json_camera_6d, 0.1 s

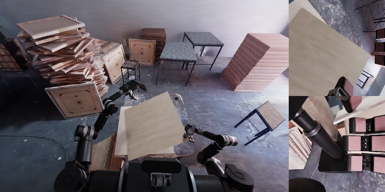R 365 383 1053, -95 -6 30, 19 62 76, 8, tips -20 92 163, -29 105 135, -39 117 105, -36 137 82. L -57 -2 1121, 94 33 -4, -18 43 -88, 97, tips -30 -94 161, 13 -197 199, 8 -222 174, 8 -239 143. Camera 1344, 1 -67 -74
{"right": {"position": [0.365, 0.383, 1.053], "rotation": [0.234, -0.781, 0.579, 0.195, 0.621, 0.759], "gripper": 0.008, "thumb": [-0.020, 0.092, 0.163], "index": [-0.029, 0.105, 0.135], "middle": [-0.039, 0.117, 0.105], "ring": [-0.036, 0.137, 0.082]}, "left": {"position": [-0.057, -0.002, 1.121], "rotation": [0.274, -0.839, -0.469, -0.184, 0.433, -0.882], "gripper": 0.097, "thumb": [-0.030, -0.094, 0.161], "index": [0.013, -0.197, 0.199], "middle": [0.008, -0.222, 0.174], "ring": [0.008, -0.239, 0.143]}}

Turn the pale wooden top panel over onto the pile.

{"right": {"position": [0.366, 0.438, 1.072], "rotation": [0.230, -0.708, 0.668, 0.217, 0.706, 0.674], "gripper": 0.007, "thumb": [-0.020, 0.092, 0.163], "index": [-0.028, 0.106, 0.136], "middle": [-0.039, 0.117, 0.105], "ring": [-0.036, 0.138, 0.082]}, "left": {"position": [-0.118, 0.016, 1.158], "rotation": [0.271, -0.848, -0.456, -0.121, 0.440, -0.890], "gripper": 0.090, "thumb": [-0.029, -0.095, 0.160], "index": [0.005, -0.190, 0.194], "middle": [0.000, -0.215, 0.170], "ring": [-0.001, -0.233, 0.139]}}
